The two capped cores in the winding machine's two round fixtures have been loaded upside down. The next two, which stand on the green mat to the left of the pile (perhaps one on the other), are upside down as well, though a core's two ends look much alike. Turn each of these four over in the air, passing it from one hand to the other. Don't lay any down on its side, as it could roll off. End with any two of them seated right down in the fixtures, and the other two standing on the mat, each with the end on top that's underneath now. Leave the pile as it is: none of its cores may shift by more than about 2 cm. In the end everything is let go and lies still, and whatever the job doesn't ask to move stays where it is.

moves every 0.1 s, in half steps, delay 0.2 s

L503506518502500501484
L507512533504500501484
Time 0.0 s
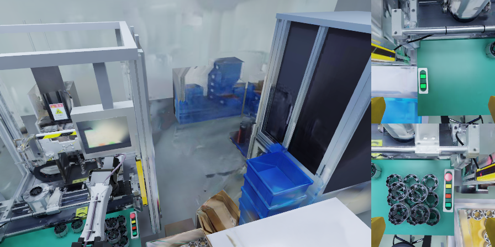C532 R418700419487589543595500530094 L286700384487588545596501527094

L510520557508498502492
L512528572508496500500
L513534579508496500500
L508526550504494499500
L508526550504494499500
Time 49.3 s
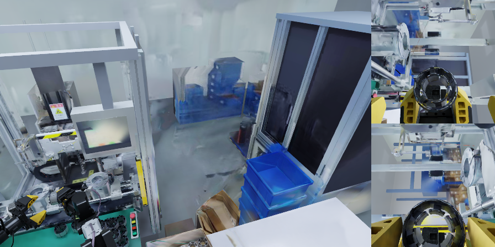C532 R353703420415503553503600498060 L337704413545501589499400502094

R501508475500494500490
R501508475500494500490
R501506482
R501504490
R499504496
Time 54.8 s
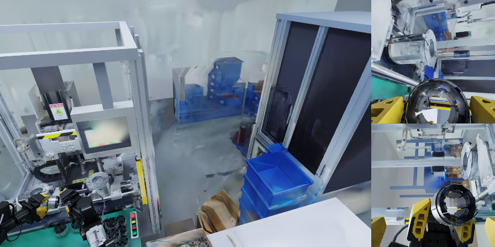C532 R358704415413501550501600499093 L337712422542530586530406518060

R510510507 L476466547504502557490
R508508507 L476466547504502557490
R505506504 L476470545502502557490
R501504502 L478472546500502556490
L476474547500502556490
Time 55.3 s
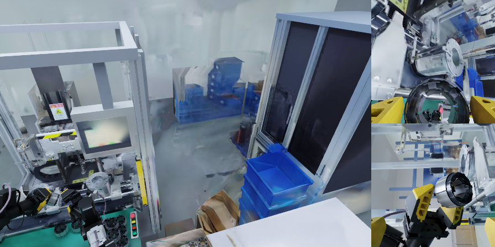C532 R360705416414502551501600499093 L332713429529549582560424525060

L465476548500502556490
L454480549498502556490
L442484550496502557490
L433486551496502557490
L429486550496502557490
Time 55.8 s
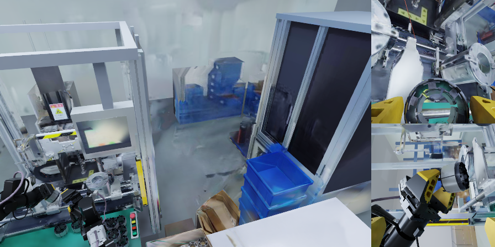C532 R360705416414502551501600499093 L327714437512563577583451527060

L419488549496500557490
L415488548494498557490
L413490548494498557490
L413490541493498546490
L416490532494498534490
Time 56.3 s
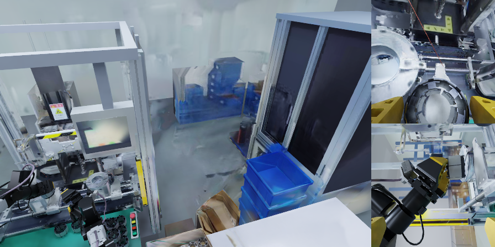C532 R360705416414502551501600499093 L315716446492569572595483527060

L422488525495498524490
L445482517497498516490
L457484512499500510490
L463486512499500504490
L461488512
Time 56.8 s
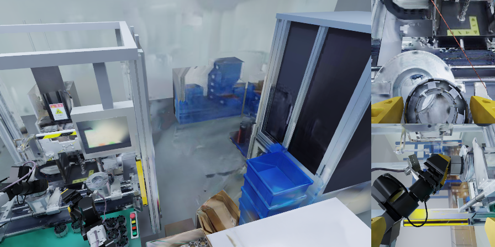C532 R360705416414502551501600499093 L304718450482571569596498527060

L465490513500500500490
L472490511498500499490
L474488511
L480486511
L481488509501500498490
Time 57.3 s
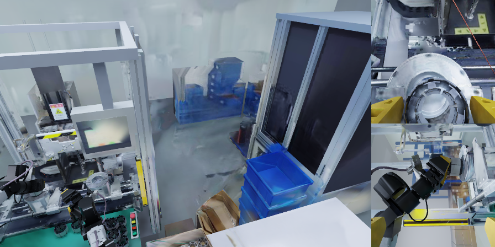C532 R360705416414502551501600499093 L298719451481573566596500528060

L479492508499500498490
L481490509
L483488508
L490486507
L490484507
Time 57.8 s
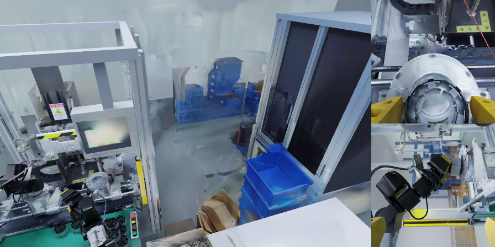C532 R360705416414502551501600499093 L297721451482574564596500528060

L490484507
L490484507
L490486505
L493492502
hold
hold
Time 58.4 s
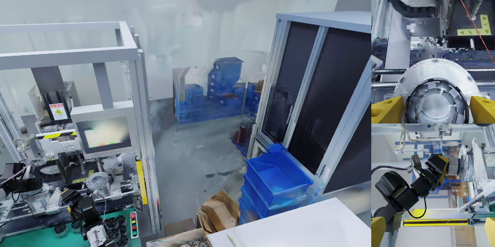C532 R360705416414502551501600499093 L295718452481573566596499528060

hold
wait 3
L499508502
L501518504496500499490
L501526504
L500530506494500500490
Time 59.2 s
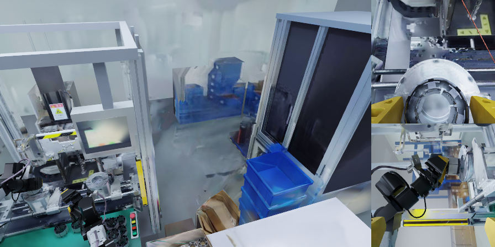C532 R360705416414502551501600499093 L295719452482574565596499528060

L501526504
L499522502496500499490
L501524504
L500528506
L500530508
L499534510
L499532510
